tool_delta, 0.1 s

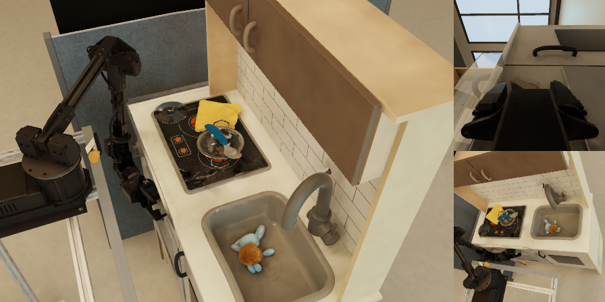R -154 771 603, 59 -5 -80, 3 100 -4, 55. Camera 775, 0 71 71, 100 0 0

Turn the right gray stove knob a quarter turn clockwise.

R500500500500500500497
